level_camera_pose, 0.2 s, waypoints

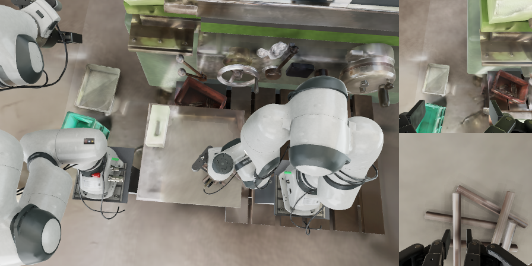R 84 1205 124, 0 100 0, 64 0 77, 27. L -434 779 528, 4 88 48, 100 0 -8, 89. Camera 1242, 1 97 26, 100 -1 0
R521801281500600500564500577027 L392695382504588548600500492089

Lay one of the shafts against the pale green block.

R521804280500600500564500577027
